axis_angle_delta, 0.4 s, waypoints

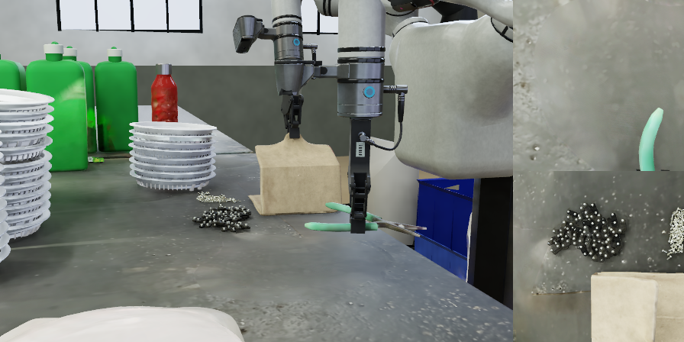R 280 -83 133, 2 29 -96, -6 -96 -29, 9. L 301 269 58, -1 0 -100, -34 -94 1, 16. Camera 590 927 253, -23 -96 -18, -97 23 0

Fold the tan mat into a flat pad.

right position: -0.3 -5.2 -6.2; rotation: -1.00 0.07 0.00 7.0; gripper: 0.0
left position: 0.0 0.0 0.0; gripper: 0.0
